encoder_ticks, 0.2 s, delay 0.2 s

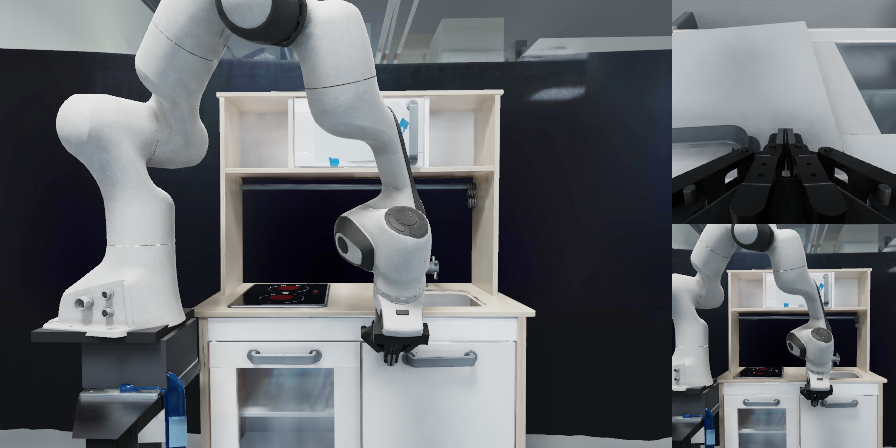R joints -34 46 33 -134 40 165 -3, 448 97 147, -2 55 -84, -100 -2 2, 2. Camera 371 -753 437, -4 100 -3, 100 4 0
1666,2571,2424,529,2500,3921,2013,2

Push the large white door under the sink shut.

1628,2588,2469,508,2521,3940,1980,0
